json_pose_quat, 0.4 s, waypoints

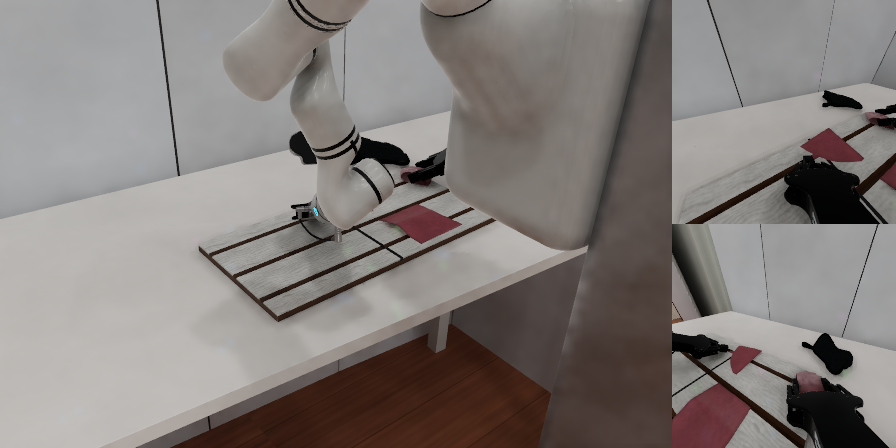R 429 -241 30, 72 44 -53, 52 -85 0, 48. L 420 21 25, 76 -31 -56, -41 -91 -5, 0. Camera -374 581 576, 68 -53 -51, -60 -80 1
{"right": {"position": [0.429, -0.241, 0.030], "rotation": [0.132, -0.842, -0.235, -0.467], "gripper": 0.048}, "left": {"position": [0.420, 0.021, 0.025], "rotation": [0.076, 0.863, -0.195, 0.460], "gripper": 0.000}}

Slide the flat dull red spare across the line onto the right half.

{"right": {"rotation": [0.131, -0.842, -0.236, -0.467], "gripper": 0.041}, "left": {"position": [0.420, 0.010, 0.024], "rotation": [0.080, 0.865, -0.197, 0.455]}}
